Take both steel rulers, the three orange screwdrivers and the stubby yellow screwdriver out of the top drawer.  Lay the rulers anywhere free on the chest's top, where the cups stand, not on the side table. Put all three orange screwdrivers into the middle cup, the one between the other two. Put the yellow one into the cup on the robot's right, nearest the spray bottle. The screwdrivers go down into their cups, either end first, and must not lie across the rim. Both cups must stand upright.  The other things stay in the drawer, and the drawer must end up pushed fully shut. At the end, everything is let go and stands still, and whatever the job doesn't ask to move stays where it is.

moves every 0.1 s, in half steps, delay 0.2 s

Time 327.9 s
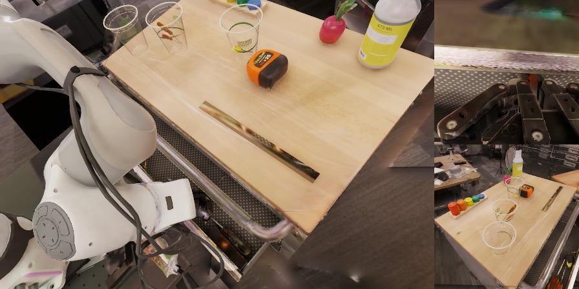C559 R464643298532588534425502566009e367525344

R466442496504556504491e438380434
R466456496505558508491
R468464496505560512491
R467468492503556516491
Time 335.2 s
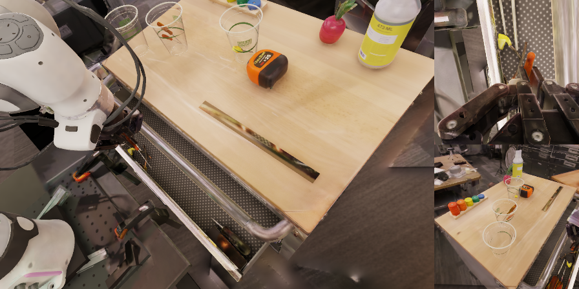C559 R420626327489599512581502559009e312525311

R506514496500534498491
R504512498502530498491
R504512494500532498491
R503514492502536500491e514456497
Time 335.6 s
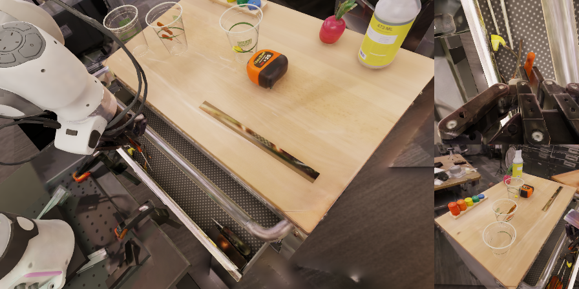C559 R421628327492599513588501548009e312525312

R502510494502528500491e514454497
R498506494502520500491
R496502498502512500491
R496500498502508500491
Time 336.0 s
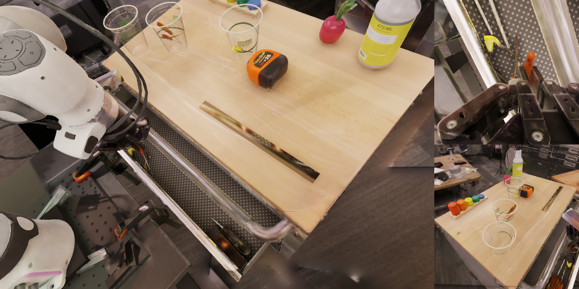C559 R423630326494599513593501536009e312525312

R496500498502506500491
R496500498
R494500498
R494500500
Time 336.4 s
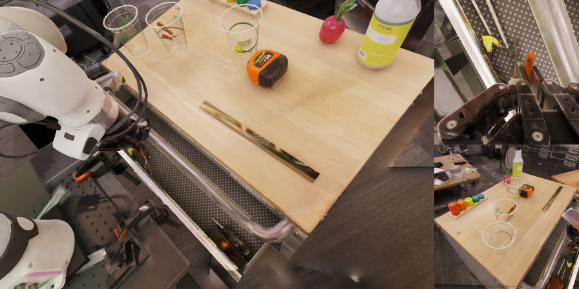C559 R423630326495599514594500533009e313524312

R494500500
hold
hold
hold
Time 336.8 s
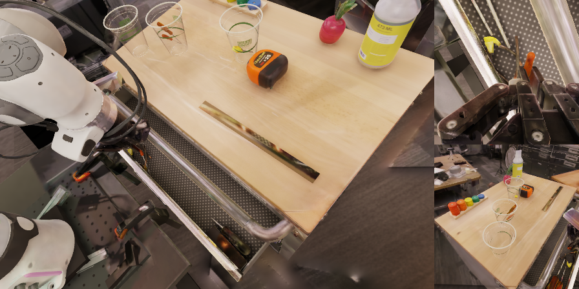C559 R422630326495599514595501532009e314520311

R504498502
R504498502
R504498502
R504498502
R504498502
R504498502
R502498500
hold
R504498500498504500491
R504498498498508500491
R504500498500512500491
R502500496500516500491
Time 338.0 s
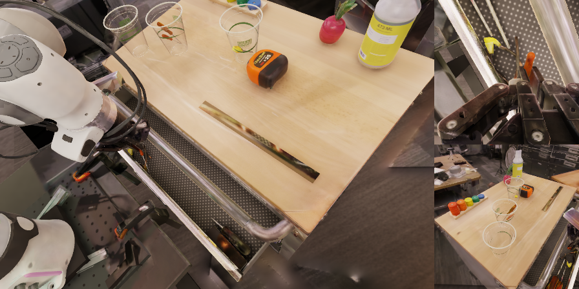C559 R422630326495599515595500531009e314519311

R500500496500512500491
R500502496500508500491
R500502496
hold
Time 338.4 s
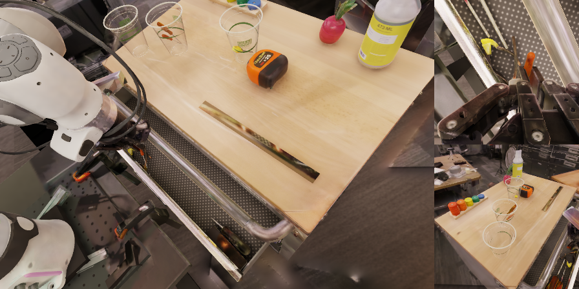C559 R423630326495599515596501526009e314520311

R500502496
R500502496
R498502496
hold
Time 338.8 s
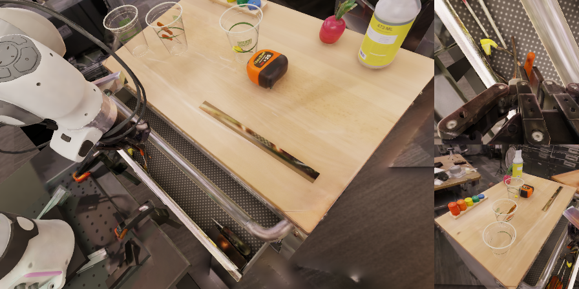C559 R423630326496599515597500525009e314520311

hold
hold
hold
R500502498498506500491
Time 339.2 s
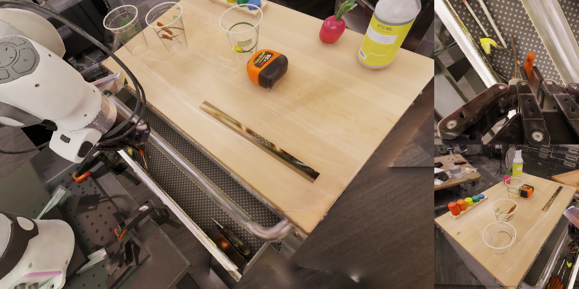C559 R423630326496599515597500524009e314520311

R504502496498514500491
R504500498500512500491
R502500498500508500491
hold
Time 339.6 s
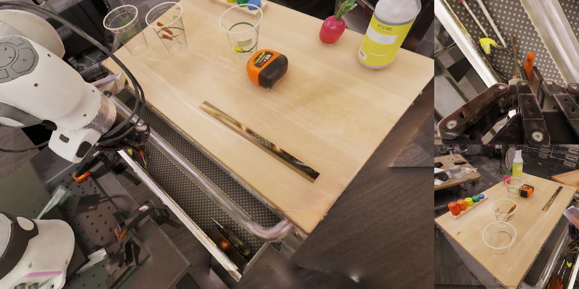C559 R423630325497599515598500521009e313520311

hold
hold
hold
hold
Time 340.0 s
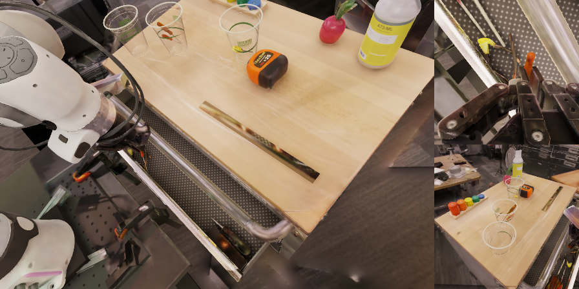C559 R423630325497599515598500519009e313520310

hold
R498500500500504502491
R500500498500506502491
hold
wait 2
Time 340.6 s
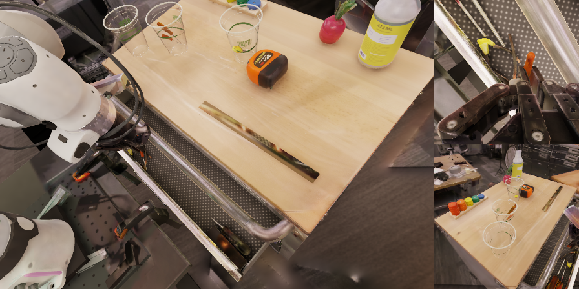C559 R423630325497599515599500517009e313520310

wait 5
R498500498
R496500496
R496500496
R496500498
hold
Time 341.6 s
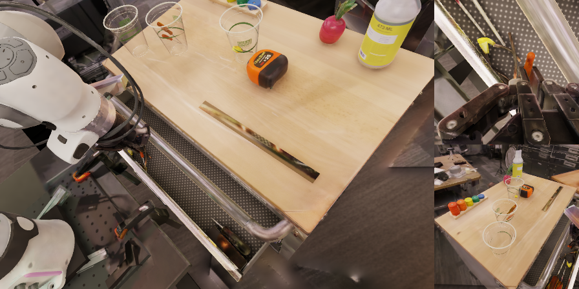C559 R423630325497599515599501516009e313520310

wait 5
R498498498
R496498496
R496498496
R496498498
hold
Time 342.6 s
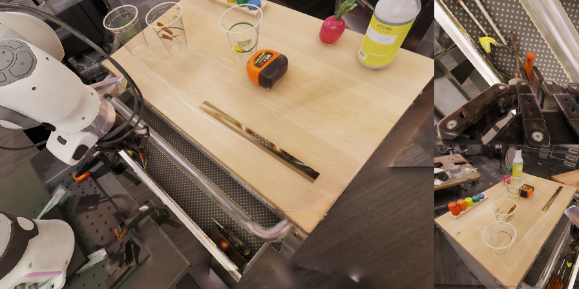C559 R423630324497599515599501516009e313519310

hold
hold
hold
hold
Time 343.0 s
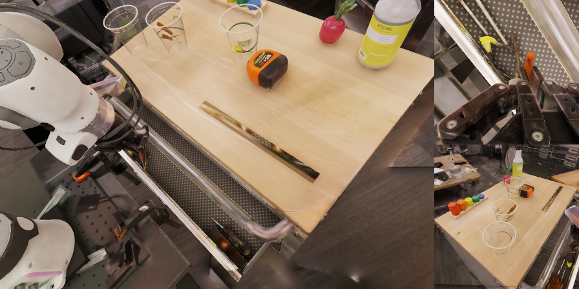C559 R422630324497599515599501516009e313519310

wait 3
R498502502498498500491
R498502506494494498491
R499502512492492499491
R497502514490492499491
R497500518490492499491
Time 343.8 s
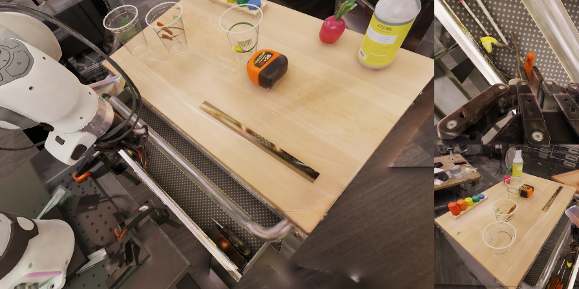C559 R422630324497599515599501517009e313519309

R497500520490494497491
R495498520492496497491
R495498520492498497491e493502488
R497498520492498497491e493500490
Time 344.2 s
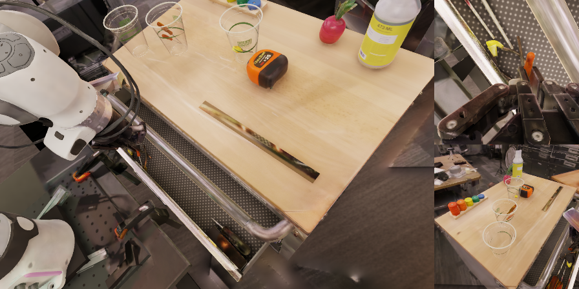C559 R420630326496599513598501520009e312519307

R497498520492500497491
R495498520494500498491
R495498520
R495498520
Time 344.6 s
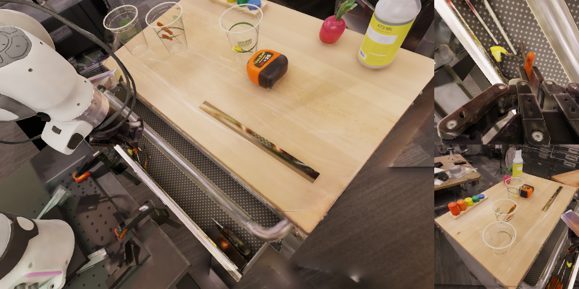C559 R418630328497599511598501521009e310519305

R495498520
R497498516
R501498514
R505498510
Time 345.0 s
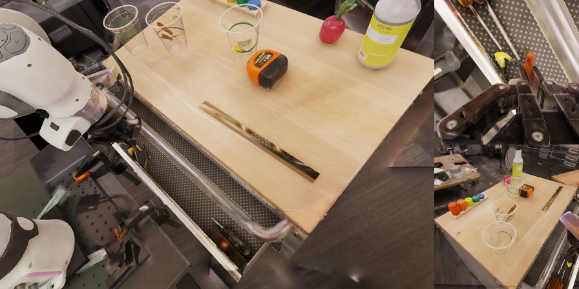C559 R417630330496599511598501521009e309519304

R507498510
R507498508
R507498508
R507500510
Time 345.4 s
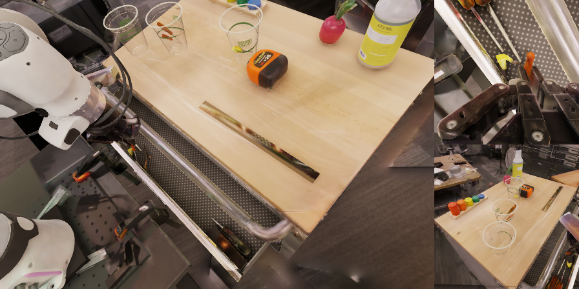C559 R416629330497599510598501521009e309519303

R505500508
R504500504
R504502500
R504502498
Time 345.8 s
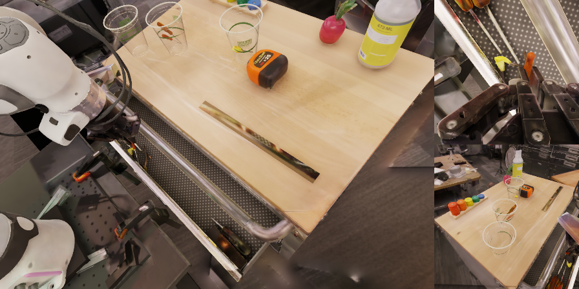C559 R417629331497600509598501521009e309519303

R504502498
hold
hold
hold
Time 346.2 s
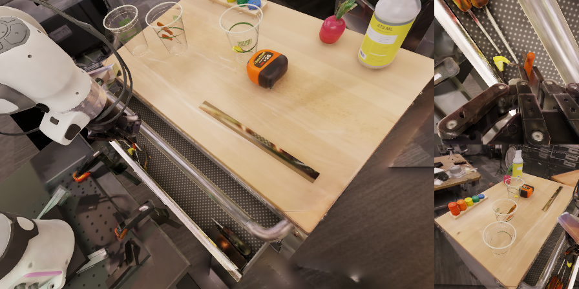C559 R417629331498600509598501520009e309518303

hold
R496502498
R496502496
R494502494
R492502493
R493502492
R493500492
R493500492
R495500492
R495500492
R495500492
R495500492
R496500494
R496500498
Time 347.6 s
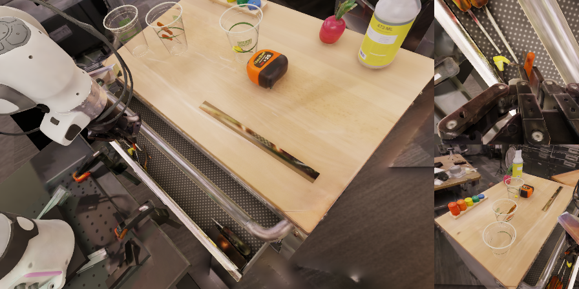C559 R417629331497600509598501520009e310518304

hold
hold
hold
hold
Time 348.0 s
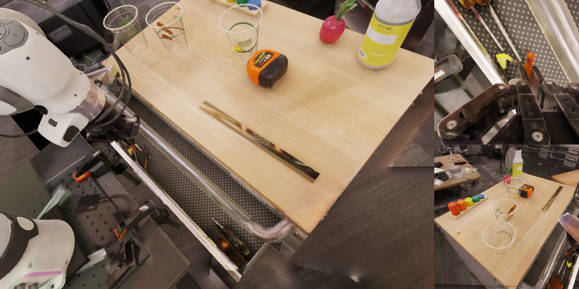C559 R416629330497600508598501521009e309518302

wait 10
R500500500
R500500498
hold
hold
R500500496
hold
hold
hold
hold
hold
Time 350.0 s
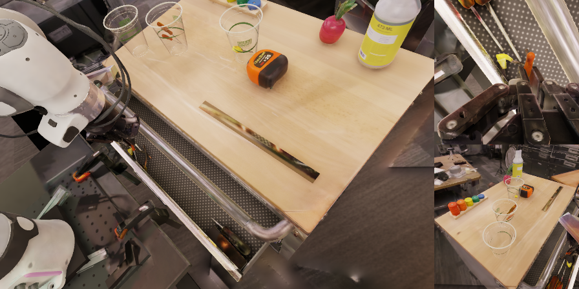C559 R416629330497600509598501520009e309518302

hold
R496500498
R494500496
R494500496
R494500496
R494500496
R496500496
R496500496
R496500496
R496500496
R498500496
R498502496
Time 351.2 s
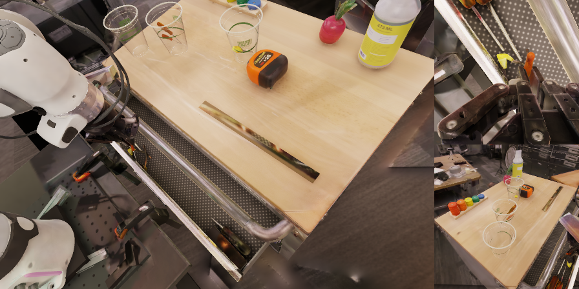C559 R416629330498600509598500521009e308518301

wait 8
R500502496
R502502496
R504502494
R506502494
R507502492
R509502489
R511502489
R511502487
R511502491
R512502495
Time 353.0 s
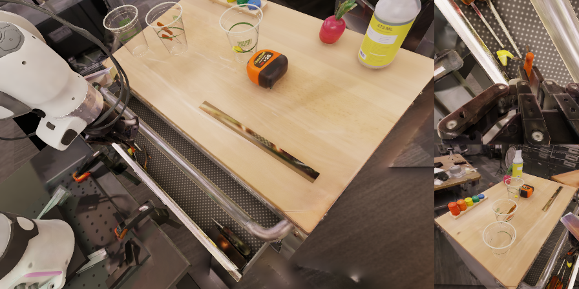C559 R416629328498600509598500519009e308518301

R512504495e515490519
R514504495e515490521
R514504495
R514504495
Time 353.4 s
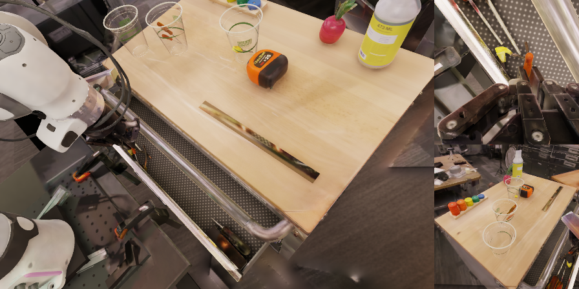C559 R417629328498600509598500519009e309518302

R514504495
R514504495
R514504495
R514504495
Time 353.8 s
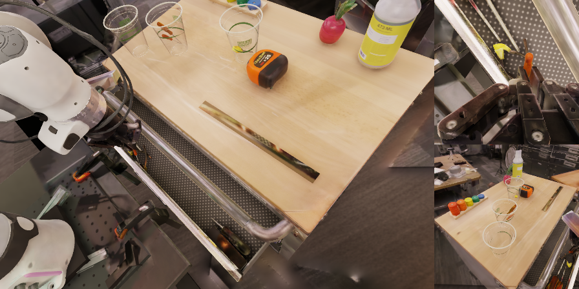C559 R418630327497600509598501519009e310518304

R514504495
R514504495
R512504497
R510504499e515488515
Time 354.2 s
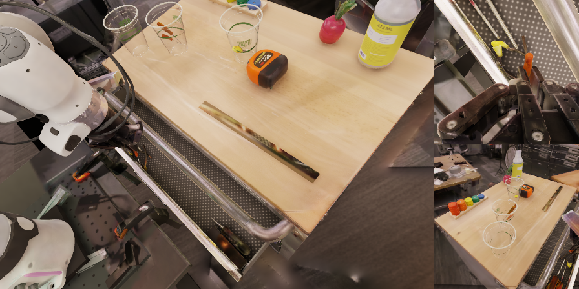C559 R419630326497600509598501519009e310518305

R508504501e513488513
R508504501
R508502501
R508502501
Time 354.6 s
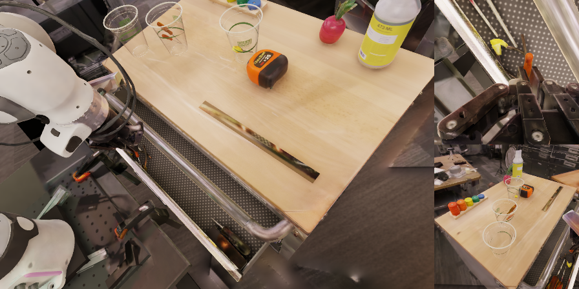C559 R419630325497600509598501519009e311517305

R508502503
R506500506
R504500506
R503498508
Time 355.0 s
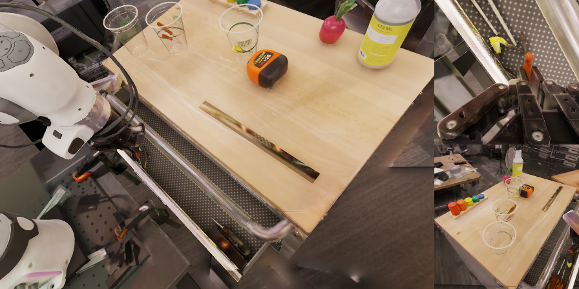C559 R419631325497600509598501520009e312516307

R503496508
R505496508
R504496506
R504496504
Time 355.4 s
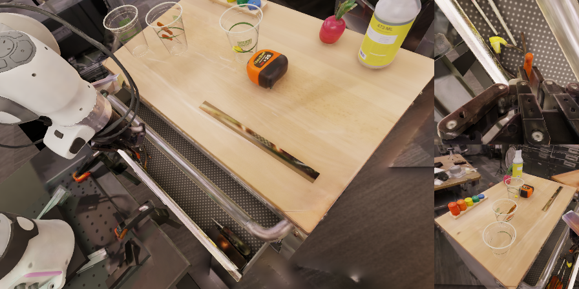C559 R420631325497600509598502521009e313516307

R502496502
R502496502
hold
hold
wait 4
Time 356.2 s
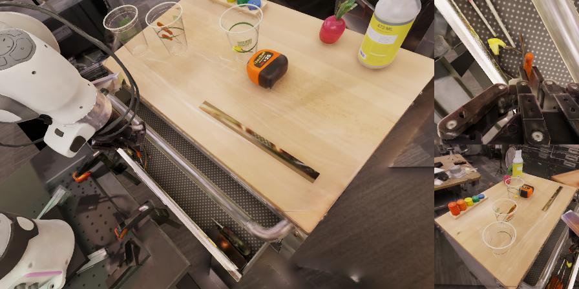C559 R420631325497600509598501521009e313516307

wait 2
R506500500500510498491
R512500499500520498491
R512500499500518498491
R516500499500520498491
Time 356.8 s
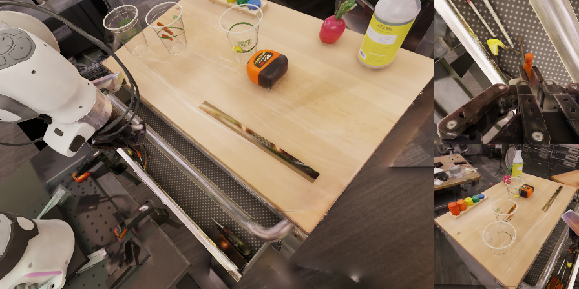C559 R420630326497600509598501519009e313516307

R520500499500522500491
R518502499500518500491
R516502501500512500491
R512502501500508500491
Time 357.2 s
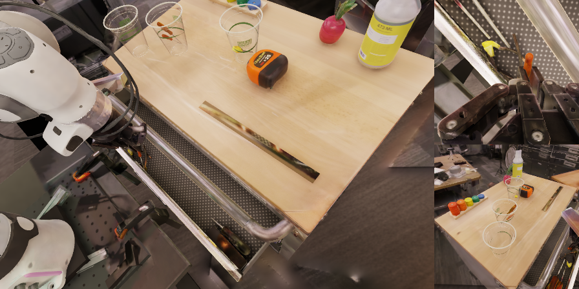C559 R421630325498600509600501510009e313516308

R510502501
R508502501
R506502502
R506502502
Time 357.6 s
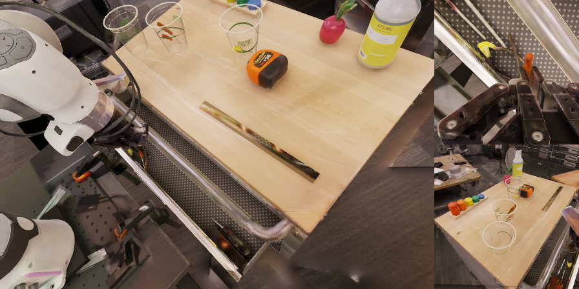C559 R422630325498600509600501506009e314516309

R504502500
hold
hold
hold
